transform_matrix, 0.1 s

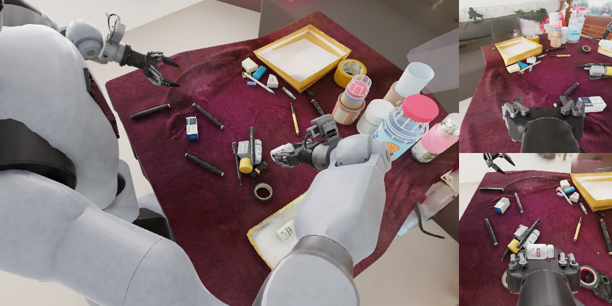R 500 -79 112, -8 62 -78, 99 13 0, 63. L 306 324 108, 79 -23 -57, -28 -96 -2, 90. Camera 204 -408 801, 19 47 -86, 93 -37 0
right matrix: -0.098 0.992 -0.082 0.500 0.776 0.128 0.618 -0.079 0.623 -0.003 -0.782 0.112; gripper: 0.063
left matrix: 0.540 -0.284 0.793 0.306 -0.173 -0.959 -0.225 0.324 0.824 -0.016 -0.567 0.108; gripper: 0.090

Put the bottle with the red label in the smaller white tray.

right matrix: -0.149 0.983 -0.112 0.515 0.770 0.186 0.610 -0.149 0.620 0.004 -0.784 0.111; gripper: 0.052
